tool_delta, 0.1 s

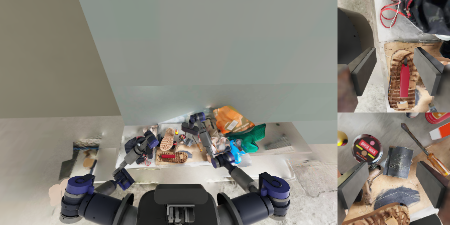R 206 1196 741, 5 99 15, 92 1 -38, 58. L -130 1169 537, 0 100 0, 1 0 100, 44. Camera 1339, 1 76 65, 100 -1 0

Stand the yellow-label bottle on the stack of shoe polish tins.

R512454485505519478499 L500500500500500500498
